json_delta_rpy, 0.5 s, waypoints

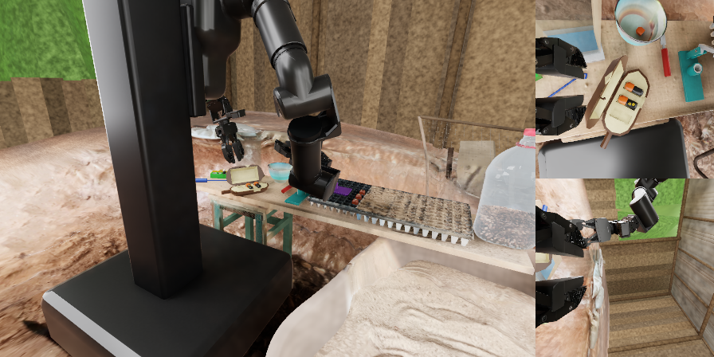R 242 -164 228, 55 81 19, 83 -54 -10, 30. L 275 87 120, 4 -32 -95, -99 13 -8, 25. Camera -701 -649 447, 82 48 -32, 51 -86 0

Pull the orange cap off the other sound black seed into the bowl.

{"right": {"position": {"x": 0.0, "y": 0.0, "z": 0.1}, "rotation": {"roll": 0.0, "pitch": 0.0, "yaw": -0.1}, "grip": 0.37}, "left": {"position": {"x": -9.3, "y": -72.1, "z": -3.2}, "rotation": {"roll": 11.5, "pitch": 0.2, "yaw": -16.6}, "grip": 0.32}}
